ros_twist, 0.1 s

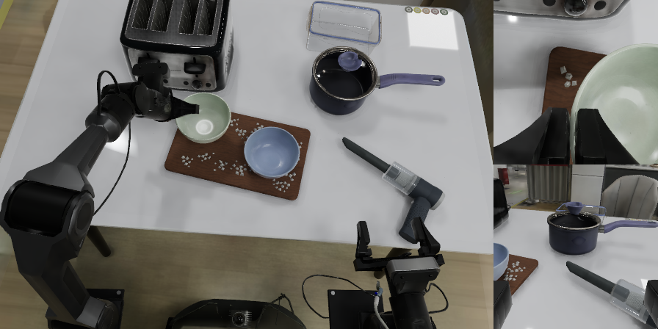R 181 -272 176, 99 10 -13, 10 -99 4, 87. L 454 175 111, 44 -23 -87, -12 -97 19, 3. Camera -4 5 873, 40 0 -92, 4 -100 2

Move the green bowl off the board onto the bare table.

right_twist: {linear: {x: 0.000, y: 0.000, z: 0.000}, angular: {x: 0.00, y: 0.00, z: 0.00}}
right_gripper: {position: 0.087}
left_twist: {linear: {x: 0.002, y: 0.004, z: -0.001}, angular: {x: 0.00, y: 0.00, z: 0.00}}
left_gripper: {position: 0.000}
